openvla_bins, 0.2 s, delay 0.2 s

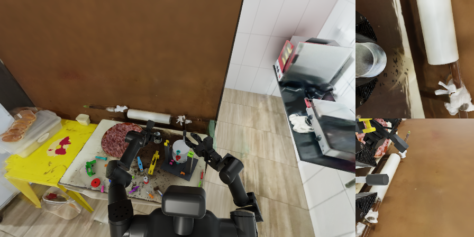R 71 117 1085, -55 -48 68, 83 -39 39, 40. L -173 139 1404, 31 3 95, 90 32 -30, 56. Camera 1207, 2 -68 -73

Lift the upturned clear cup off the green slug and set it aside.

128 128 128 128 128 128 96 128 129 129 128 128 128 134
